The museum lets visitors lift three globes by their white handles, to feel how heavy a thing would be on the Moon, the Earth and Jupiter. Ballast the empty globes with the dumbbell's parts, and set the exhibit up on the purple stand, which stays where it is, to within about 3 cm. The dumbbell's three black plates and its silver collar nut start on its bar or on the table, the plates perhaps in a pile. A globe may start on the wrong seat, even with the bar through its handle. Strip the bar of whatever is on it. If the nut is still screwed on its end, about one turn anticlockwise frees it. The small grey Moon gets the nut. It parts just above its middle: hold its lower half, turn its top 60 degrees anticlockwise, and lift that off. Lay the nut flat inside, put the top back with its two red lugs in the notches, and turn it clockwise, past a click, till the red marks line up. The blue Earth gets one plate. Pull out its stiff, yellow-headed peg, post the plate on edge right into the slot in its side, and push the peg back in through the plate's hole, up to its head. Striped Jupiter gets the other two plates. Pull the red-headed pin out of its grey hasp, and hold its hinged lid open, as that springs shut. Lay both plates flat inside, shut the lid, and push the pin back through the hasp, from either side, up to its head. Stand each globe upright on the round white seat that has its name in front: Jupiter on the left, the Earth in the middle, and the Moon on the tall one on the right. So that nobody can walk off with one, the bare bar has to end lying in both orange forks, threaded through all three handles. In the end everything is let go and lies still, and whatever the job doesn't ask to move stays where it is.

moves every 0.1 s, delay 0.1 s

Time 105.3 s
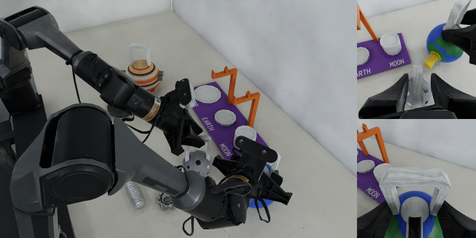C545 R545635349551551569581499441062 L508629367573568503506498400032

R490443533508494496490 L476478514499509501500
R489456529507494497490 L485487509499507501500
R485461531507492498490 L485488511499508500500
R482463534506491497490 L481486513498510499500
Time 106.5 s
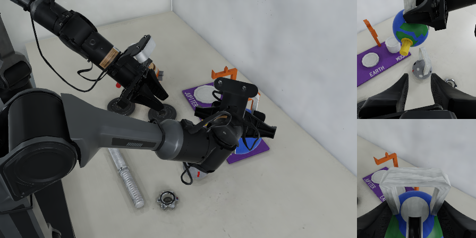C545 R533615374537545581591498459062 L488613378573566480475498403032

R465479538504484499490 L473487513498509494500
R471480531505487499490 L481489510498506495500
R469489529504487500490 L481490509498506495500
R467499529502486501490 L479490509498505494500
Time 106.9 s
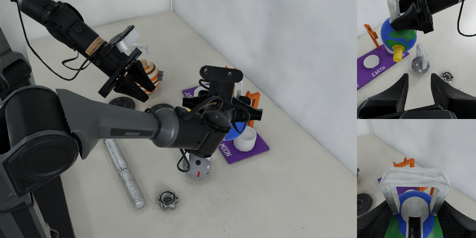C545 R524614383526544586596497472062 L480609382574561472465499406032

R464507529501485501490 L474489510499506493500
R471504523501487501490 L481491508498504494500
R470506525502486501490 L491494505498502497500
R467508528502485502490 L498498502
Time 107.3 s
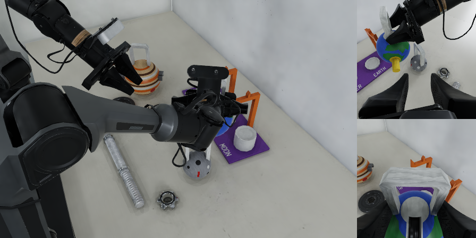C545 R517618389516546587598498483062 L473607384575557467460501408032

R466511531501484501490
R473504525502488501490 L500499502
R472502527503488501490 L500499502
R470503529503486501490
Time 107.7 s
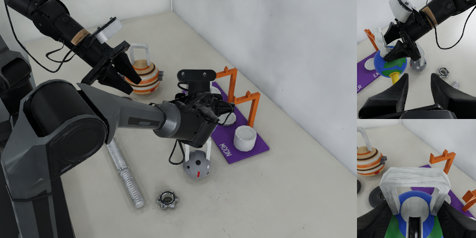C545 R510626396505549587600499495062 L473606384575557467459500409032

R470505531503486501490
R473502526504488502490
R478503519504491502490
R483503514505493502490
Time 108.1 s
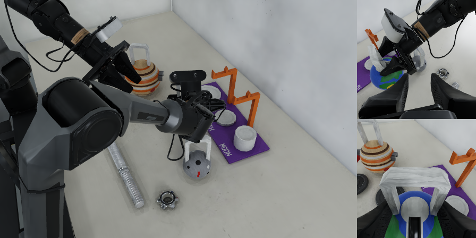C545 R502633403494551586600499507062 L473606384576556467460499408032

R489502511505496501490
R491501509505497502490
R490496508505497502490
R490495507505497502490
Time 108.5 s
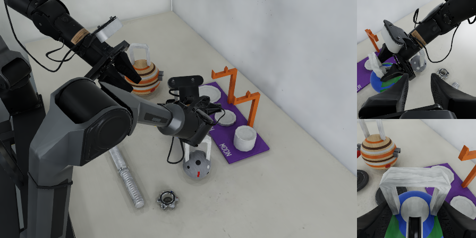C545 R502638404494551586600498508062 L473606384576556467460499408032

R490495506504497503490
R490496506504497503490
R489498506503497503490
R489501505503497503490
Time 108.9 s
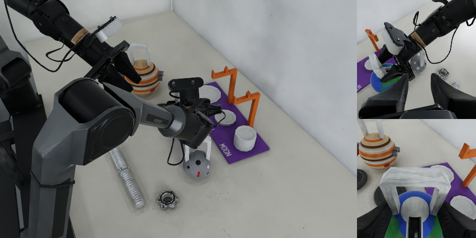C545 R503638404494550587600498508062 L473606384576556467460499408032

R489502504503497503490
R489502504502497503490
R489502503502497503490
R489502503501497503490
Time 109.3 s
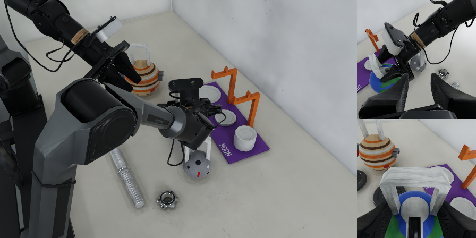C545 R503638404494548587600498508062 L473606384576556467460499408032

R489502503501497503490
R489502503501497503490
R489502503501497503490
R489502503501497503490
R490501502501498503490
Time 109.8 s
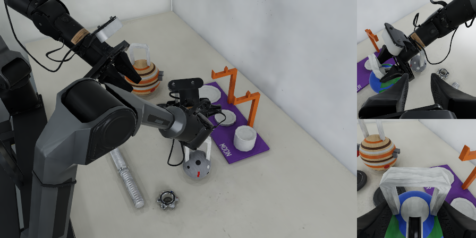C545 R502638405494548588600497509062 L473606384576556467460499408032

R491501502500498503490
R493501501
R495501500
R497501499
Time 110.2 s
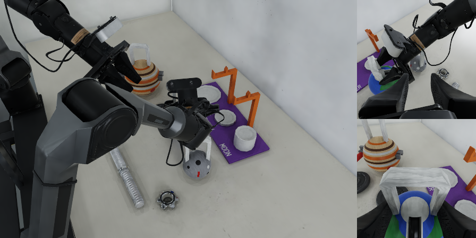C545 R501639405491547588599499510062 L473606384576556467460499408032

hold
hold
hold
R500501499500500500529
R500501499500500500529
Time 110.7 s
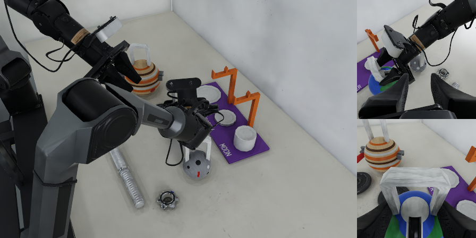C545 R500638406491547588599500511064 L473606384576556467460499408032

R501501499500500500523
R506505497498502498500
R507506497498503498500
R507506497498503498500
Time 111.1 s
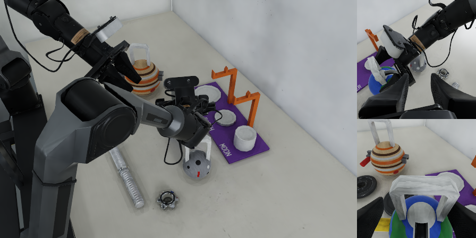C545 R498637406488545588599502513089 L473606384576556467460499408032

R507505498498502498500
R506502499
R504501499
R503500500 L508503507500495501500
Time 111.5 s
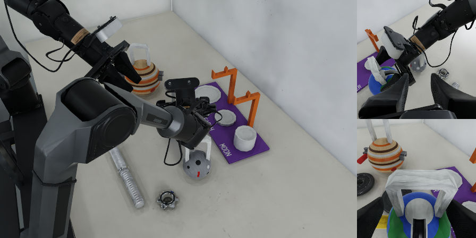C545 R499638406490547588599501511089 L473606384576556467460499408032

R502500500 L515505515500490503500
R502492487 L519507518500487503500
R502484474 L520509519501487504500
R501482469 L517510516501488504500
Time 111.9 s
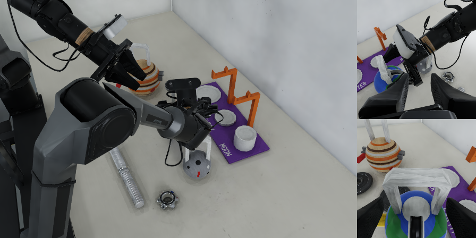C545 R500637404491547588600499510089 L477607388578557473469498405032

R488484468499500497500 L516510516502488504500
R476488468497502494500 L516510516501487504500
R470491468496502491500 L516510516502487503500
R471499469495503489500 L516510516502487503507
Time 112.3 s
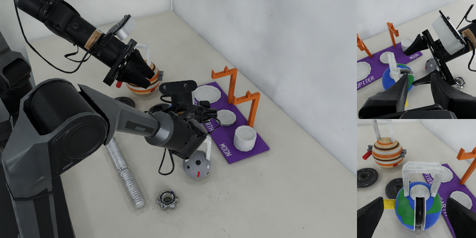C545 R497631392496549587600495508089 L481609393579559483481497402032

R471505470495504489500 L516511515502487502507
R470509470494504489500 L516511515502487502500
R479507479496503493500 L512508511501490501500
R479512483493503493500 L512508512502489501500
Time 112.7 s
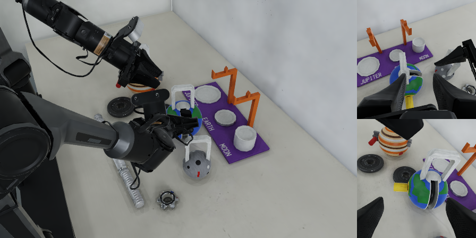C545 R487632381507554584598481504089 L486612398579561495496497400039

R474517484491503492500 L513510513502487500500
R470522482489503491500 L515511515502486500500
R469526482486502492500 L510508510502490500500
R470528483484501492500 L506504505502495500500
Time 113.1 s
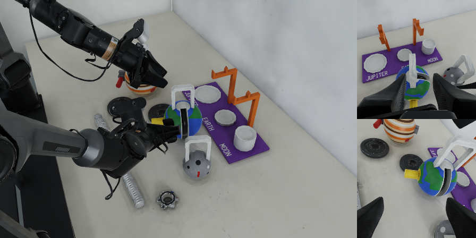C545 R478638376515562577596471505089 L490615402579561505508497400039

R476523486486501494500 L503502502502498500500
R476523487484500495500 L502501501
R475524488481499496500 L502502501
R474524490478497497460 L502502501
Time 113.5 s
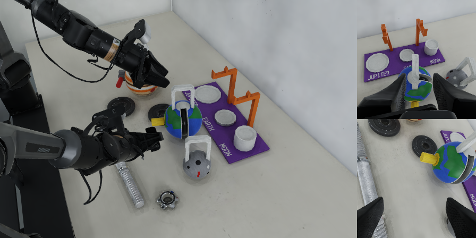C545 R470646371519574564594466511089 L490615402579561506509497400039

R476521493477496498460 L502501500
R478517497476495500472
R479516499476494502491
R479512501476493504500
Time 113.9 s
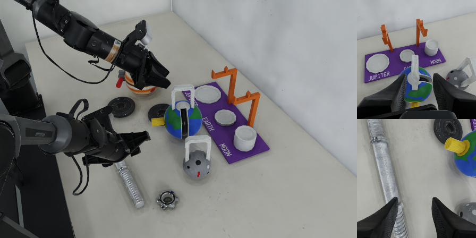C545 R464650370519586547592468522047 L491615402579561507510498400039

R482509502477493504500
R487506501483494503500
R489505501485495503500
R490504502486495504500
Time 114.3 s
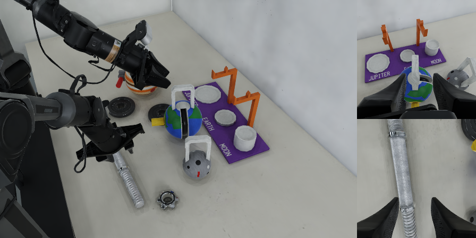C545 R460652371513595527591477534046 L491615402579561507510499400039

R490503503485495504500
R490503503484494505500
R491502503483493506500
R492502502485494506500
